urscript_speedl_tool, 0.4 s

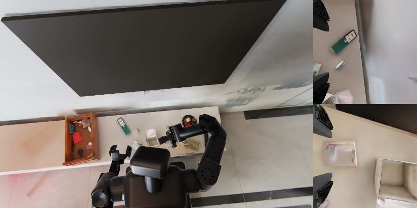R 104 1398 252, -10 99 -4, -39 0 92, 73. L -274 1226 194, 4 57 82, 100 2 -6, 82. Camera 1456, -1 92 40, 100 1 0

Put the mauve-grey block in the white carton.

speedl(in_tool([0.001, -0.001, 0.001, 0.00, 0.00, 0.00]), a=5) # right
rq_move(29) # right
speedl(in_tool([0.000, 0.000, 0.000, 0.00, 0.00, 0.00]), a=5) # left
rq_move(0) # left
